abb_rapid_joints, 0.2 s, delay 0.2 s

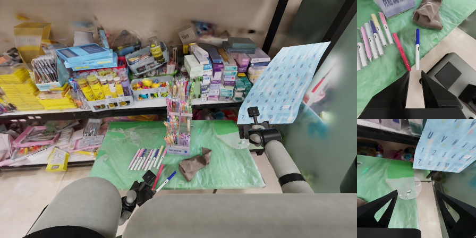R joints 6 15 1 -98 1 40 1, 590 -290 169, 74 -15 -65, 0 -98 22, 90. L joints 38 48 -3 -116 2 17 -25, 332 197 43, 48 -43 -77, -67 -74 -1, 27. Torso joints 560. Base. Camera 62 61 781, 70 2 -71, 0 -100 -2
T_ROB_R: MoveAbsJ [5.9,15.2,0.7,-98.5,0.6,40.3,0.8], vmax, fine, tool0;
T_ROB_R: g_MoveTo 89.6;
T_ROB_L: MoveAbsJ [38.2,47.6,-3.4,-115.9,2.0,16.5,-24.6], vmax, fine, tool0;
T_ROB_L: g_MoveTo 27.0;
Set_torso [560.0];
Set_base [0.0,0.0,0.0];

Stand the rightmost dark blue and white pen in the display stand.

T_ROB_R: g_MoveTo 89.4;
T_ROB_L: MoveAbsJ [37.5,47.4,-4.7,-113.9,2.0,15.0,-25.0], vmax, fine, tool0;
T_ROB_L: g_MoveTo 22.1;
